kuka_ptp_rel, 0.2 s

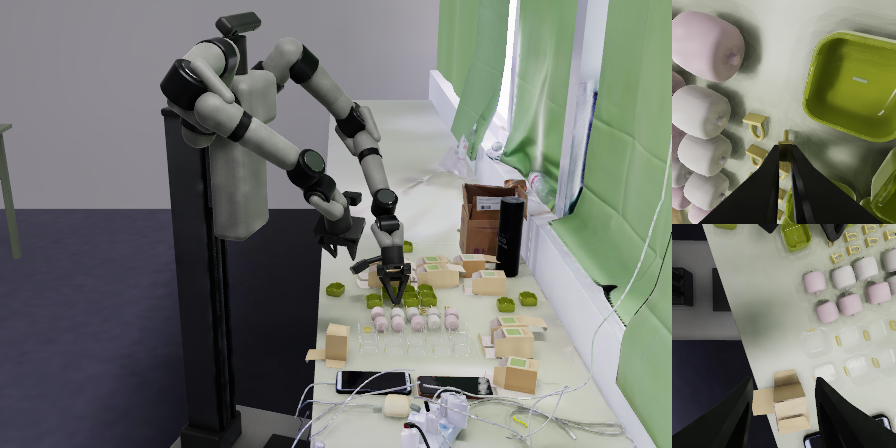R joints -73 74 -92 -110 24 8 -45, 378 -205 213, 0 42 -91, 100 0 0, 40. L joints -41 25 -80 -79 -45 -2 -33, 456 -20 26, 20 -36 -91, -45 79 -41, 7. Torso joints 689. Base. Camera 848 -1666 844, -30 89 -34, 95 32 0

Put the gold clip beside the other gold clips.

R: GRIP(38.9)
L: PTP_REL {A1 0.19, A2 -0.21, A3 0.22, A4 0.10, A5 -0.36, A6 -0.30, A7 0.33}
L: GRIP(2.5)
